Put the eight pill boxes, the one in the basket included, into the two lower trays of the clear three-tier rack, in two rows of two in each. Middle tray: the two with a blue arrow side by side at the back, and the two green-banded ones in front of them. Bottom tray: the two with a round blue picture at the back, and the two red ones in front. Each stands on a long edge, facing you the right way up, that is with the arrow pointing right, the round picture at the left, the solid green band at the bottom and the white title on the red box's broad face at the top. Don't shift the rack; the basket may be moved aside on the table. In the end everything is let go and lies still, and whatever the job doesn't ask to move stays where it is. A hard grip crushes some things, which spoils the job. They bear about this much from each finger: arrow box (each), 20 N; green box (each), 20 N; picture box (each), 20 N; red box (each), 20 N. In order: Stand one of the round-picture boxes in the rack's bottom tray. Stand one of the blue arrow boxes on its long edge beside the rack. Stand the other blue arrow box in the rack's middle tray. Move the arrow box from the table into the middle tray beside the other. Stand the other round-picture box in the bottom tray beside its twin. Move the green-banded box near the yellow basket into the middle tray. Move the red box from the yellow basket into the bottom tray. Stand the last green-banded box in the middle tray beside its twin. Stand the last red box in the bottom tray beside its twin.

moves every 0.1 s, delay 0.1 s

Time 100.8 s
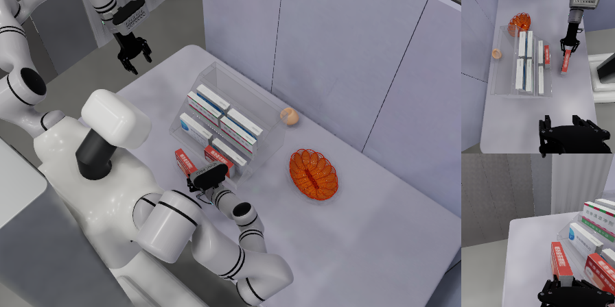C558 R471813425453554570583501556020e514741320 L438757481528596491432513428049e369692468

R484507509508495503500
R490503506505498502500
R492503505504499502500
R494505504504498500500
R494506503503498501500
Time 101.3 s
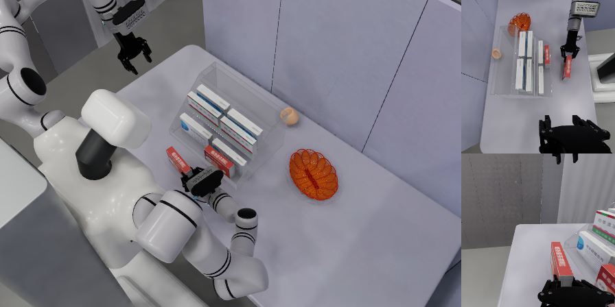C558 R466816428447545572579494561020e503749324 L438757481528596491432513428049e369692468

R495504503
R497504502
R497504502
R498505502501499500500
R498505502
